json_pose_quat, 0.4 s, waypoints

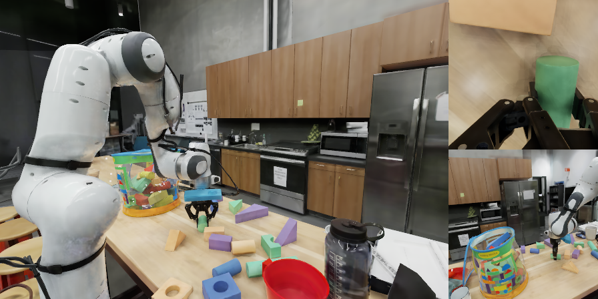R 487 48 15, 0 0 -100, -58 82 0, 37. Camera -178 -470 452, 85 51 -15, 51 -86 -3
{"arm": {"position": [0.487, 0.048, 0.015], "rotation": [0.000, -0.302, 0.953, 0.001], "gripper": 0.037}}

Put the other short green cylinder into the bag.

{"arm": {"position": [0.490, 0.073, 0.071], "gripper": 0.000}}
